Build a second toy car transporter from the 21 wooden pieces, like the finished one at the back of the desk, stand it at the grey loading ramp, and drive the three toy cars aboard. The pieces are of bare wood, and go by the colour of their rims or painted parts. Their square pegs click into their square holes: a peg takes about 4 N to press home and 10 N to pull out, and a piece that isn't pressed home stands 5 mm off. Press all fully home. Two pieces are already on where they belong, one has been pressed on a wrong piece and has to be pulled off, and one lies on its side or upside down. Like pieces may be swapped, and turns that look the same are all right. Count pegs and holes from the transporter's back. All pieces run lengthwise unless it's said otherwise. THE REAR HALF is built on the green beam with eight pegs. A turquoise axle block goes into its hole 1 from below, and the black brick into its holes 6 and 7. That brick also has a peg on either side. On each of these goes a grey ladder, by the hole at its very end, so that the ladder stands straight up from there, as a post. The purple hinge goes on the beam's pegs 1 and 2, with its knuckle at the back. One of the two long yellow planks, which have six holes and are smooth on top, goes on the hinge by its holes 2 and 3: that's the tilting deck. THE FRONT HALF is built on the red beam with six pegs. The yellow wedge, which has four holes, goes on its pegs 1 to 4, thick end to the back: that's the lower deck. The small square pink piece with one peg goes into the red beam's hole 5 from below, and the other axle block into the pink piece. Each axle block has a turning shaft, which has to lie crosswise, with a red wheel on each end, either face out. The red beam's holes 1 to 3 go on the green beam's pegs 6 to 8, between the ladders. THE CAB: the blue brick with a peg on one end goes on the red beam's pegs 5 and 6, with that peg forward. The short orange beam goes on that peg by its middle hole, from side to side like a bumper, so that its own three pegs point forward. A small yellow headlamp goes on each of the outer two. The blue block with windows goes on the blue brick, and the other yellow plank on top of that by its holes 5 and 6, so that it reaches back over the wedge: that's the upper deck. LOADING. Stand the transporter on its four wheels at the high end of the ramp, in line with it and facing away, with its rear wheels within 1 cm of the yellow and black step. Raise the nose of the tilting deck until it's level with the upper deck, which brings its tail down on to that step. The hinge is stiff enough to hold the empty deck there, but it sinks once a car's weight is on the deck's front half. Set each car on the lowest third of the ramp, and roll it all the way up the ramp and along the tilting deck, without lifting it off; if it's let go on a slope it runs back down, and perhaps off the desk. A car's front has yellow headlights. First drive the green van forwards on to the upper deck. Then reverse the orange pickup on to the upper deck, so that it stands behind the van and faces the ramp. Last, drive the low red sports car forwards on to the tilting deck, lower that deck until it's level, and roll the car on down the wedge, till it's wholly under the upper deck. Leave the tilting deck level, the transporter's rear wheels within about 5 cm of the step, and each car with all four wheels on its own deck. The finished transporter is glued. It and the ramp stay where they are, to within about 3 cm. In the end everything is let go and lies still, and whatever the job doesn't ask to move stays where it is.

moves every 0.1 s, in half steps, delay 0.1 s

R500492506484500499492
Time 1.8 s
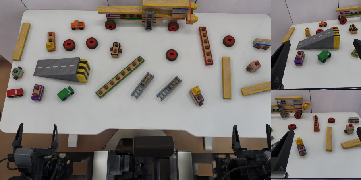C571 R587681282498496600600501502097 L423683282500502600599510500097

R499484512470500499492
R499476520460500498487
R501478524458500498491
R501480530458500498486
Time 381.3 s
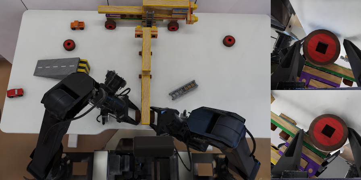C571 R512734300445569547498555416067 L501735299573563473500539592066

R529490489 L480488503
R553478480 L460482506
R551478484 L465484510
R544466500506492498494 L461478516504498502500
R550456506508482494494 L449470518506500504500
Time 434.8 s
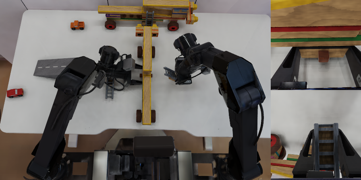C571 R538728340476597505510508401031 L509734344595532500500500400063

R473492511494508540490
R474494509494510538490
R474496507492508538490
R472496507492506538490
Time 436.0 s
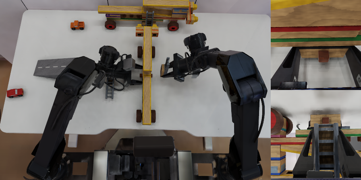C571 R525727344428569502498501400031 L509734344595532500500500400063

R484512495
R486508495
R490504496
R494502498
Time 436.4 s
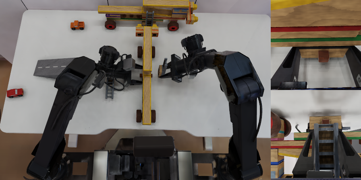C571 R523729344427568502499501400031 L509734344595532500500500400063

R496500498
R496500498
R496500498
R496500498
R496500496
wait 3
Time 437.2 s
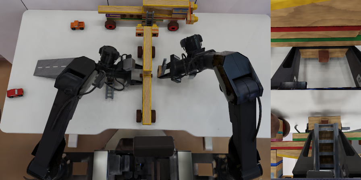C571 R522729344427568501499501400031 L509734344595532500500500400063

hold
R494512500
R488524501
R486532499
R488532497
R494520498
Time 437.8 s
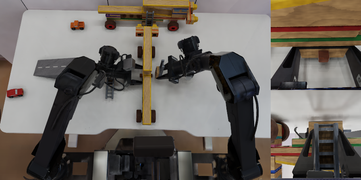C571 R520732344426568501499501400031 L509734344595532500500500400063

R494508500
R494502500
R492500502
R492502502
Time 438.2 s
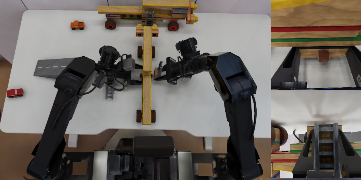C571 R518734343426568501499500400031 L509734344595532500500500400063

R490502502
R488500501
R486500501
R484500503
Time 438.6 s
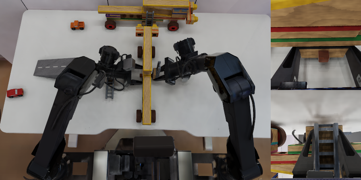C571 R517734343427568501499500400031 L509734344595532500500500400063

R482500503
R490498502
R494498502
R494498502
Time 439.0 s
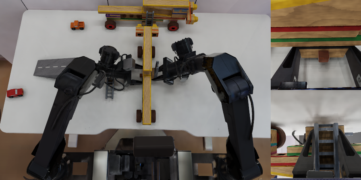C571 R515735343427569501498499400031 L509734344595532500500500400063

R494498502
R494498502
R494498502
R494498502
R494498502
R496500502
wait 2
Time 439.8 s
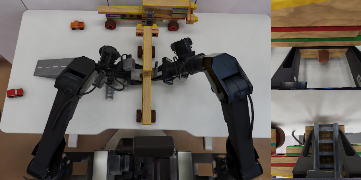C571 R515735344427569501499500400031 L509734344595532500500500400063

hold
R492496500502498502490 L504498496
R484494497 L506496494502502498490
R480494497502498506490 L510494492
R476492495504500510490 L512494491502506498490
R476492495504498502490 L512494491502506498490
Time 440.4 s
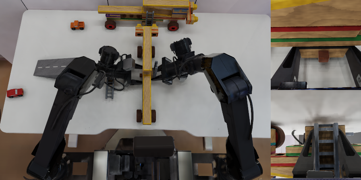C571 R514735344427568502498500400031 L509734344595532500500500400063

R480492493502496492490 L515494489502506498490
R478492493502490496490 L515494489
R478492493504486506490 L515494489
R478492493502492510490 L515494489
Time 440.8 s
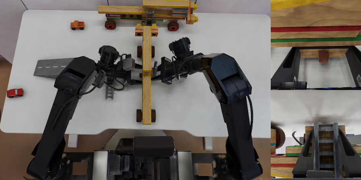C571 R514735344429570501498501400031 L509734344595532500500500400063

R480492493502498508490 L515494489
R480492493502496506490 L515494489
R480492493502496506490 L515494489
R480492493502494504490 L515494489
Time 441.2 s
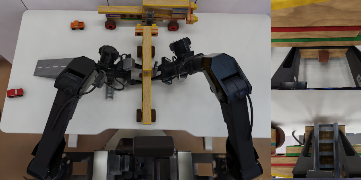C571 R514735344428569502498501400031 L509734345595532500500500400063

R480492493502494504490 L515494489
R488494493502496504490 L510496490500504498490
R494496496502498504490 L506498494
R500498496500500502490 L504498496500502500490
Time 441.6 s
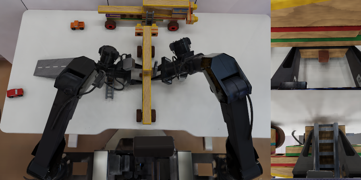C571 R514735344428569502499501400031 L509734344595532500500500400063

R500498498 L504500496
R506500498 L500500498
R512500499 L494500500
R514500499 L492500500
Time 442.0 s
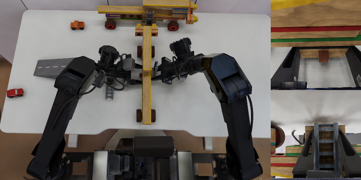C571 R514735344427569502499501400031 L509734344595532500500500400063

R516502501498502498490 L488500499500500500490
R516502501 L490500500
R514504501 L490500502
R514504499 L492500502
R514504499 L492500502
R514502499 L492500502
R514502501 L492500502
R512502501 L494500500
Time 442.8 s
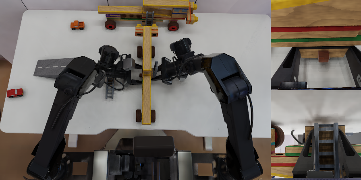C571 R514735344427568501500501400031 L509734344595532499499500400063

R512502503 L494500502
R512502505 L494500502
R512500505 L494502504
R510500504 L494502504
R510500504 L494500504
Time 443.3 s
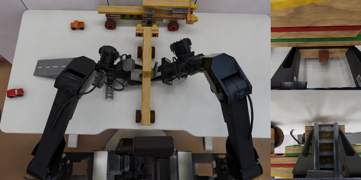C571 R514735343427568500500500400031 L509734344595532499499500400063

R510500506 L494500504
R510500506 L494500504
R510502506 L494502504
R510502506 L494502506
R504500506 L500500504
R498498504500502500490 L508498502
R498498504502500500518 L506498502500498500517
R498500504502500500518 L506500502500498500517
R498500502500500500515 L504500502500498500515
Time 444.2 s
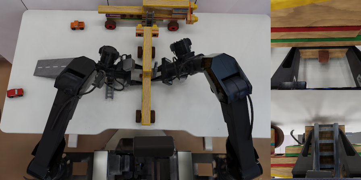C571 R514735343427568501499500400039 L509734344595532499499500400070

R494500498
R492500496
R492500498
R492500496
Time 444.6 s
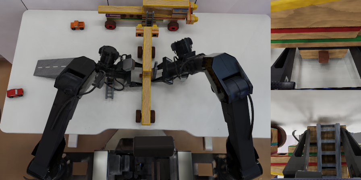C571 R515735344427568501499500400047 L509734344595532499499500400079

R516480497500500502506 L486494501
R540460496500500500506 L470490501
R538462500 L474490501
R540460506512492505507 L468484507
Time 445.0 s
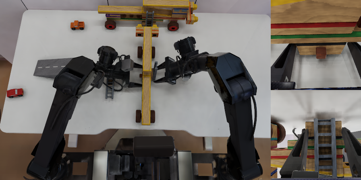C571 R519731343427569501499501400052 L507734343595532499499500400079

R542462500522480507506 L464484502500498502500
R540472502526480505509 L460484504496492506500
R530478503528480505506 L462482506494486510500
R518488499528478507509 L468482505494486510494
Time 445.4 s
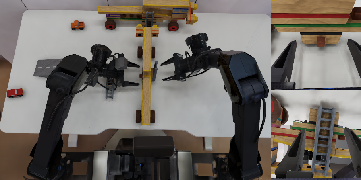C571 R525725344425566502513517402062 L501732344594535501502498400079

R516494497528478507506 L470482505494486510494
R518498499528480505508 L476486505494484510493
R516496501530480505506 L480488503492484510500
R514496501530478507500 L484490501494484510495
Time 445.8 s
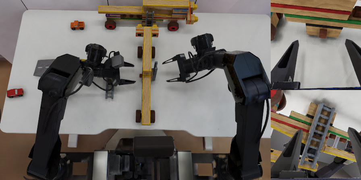C571 R528724343422562502527538412072 L496730344591542508512494401071

R514496499530478507500 L486490503494484510500
R514500501530480505500 L488490501494486510494
R512500499530480505500 L488490501494486510500
R512500499530480505500 L488490501494484510495
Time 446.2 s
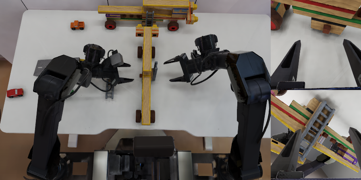C571 R530723344419558503539558428074 L493729345586549516523490403065

R512502499530482505500 L490490500494484510500
R510502500530482507500 L492490498496484508495
R510504498530480507500 L490490500496484508500
R510504500530482505500 L490490500496486508500
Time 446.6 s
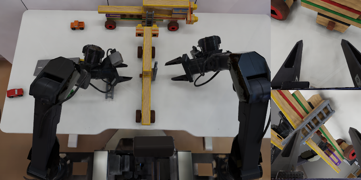C571 R531722343416554504545574451074 L491728346580555524536488407059

R510506500530482505500 L490488500496484508500
R508506498532482505500 L492490500496484508500
R508508498532484505500 L492490498496484508500
R508508498530484505500 L490492500496484506500
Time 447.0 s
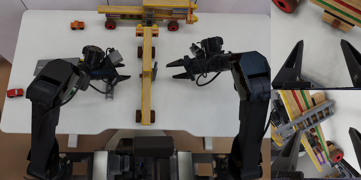C571 R533722344413550504547585477074 L489727346573560531547487413058

R508508498530482505500 L490490500498484506500
R506510498532482503500 L490492500498482506500
R506510500532484503500 L492490498498482506500
R504508498532484505500 L490490500498482506500
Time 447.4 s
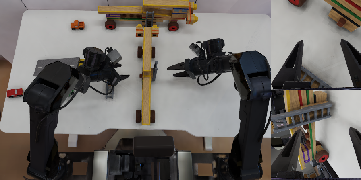C571 R533723344411546504546589504074 L486726346566565538559487420058

R504508498532484505500 L490488500498482506500
R504510498532484505500 L490488500498482506500
R504510500532486505500 L490490498498482506500
R502512500532486505500 L490490500500480506500
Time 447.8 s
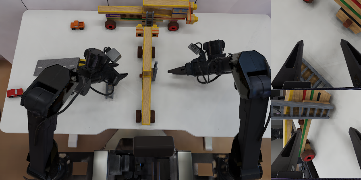C571 R534724344409542504541586532074 L484725347557568545569489429058

R502510498532486505500 L490492498500480506500
R500510498532486505500 L490490498500480504500
R500510498532486503500 L490490500500480504500
R498512498534486504500 L490490500500480504500
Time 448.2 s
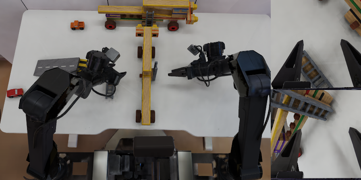C571 R533725344407538504533576556074 L481723347547570553580491440058

R498510498534486506500 L490490500502478504500
R496512498532486505500 L488488499502478504500
R496512498532486505500 L488490497502478504500
R494512498534486506500 L488488499504476504500
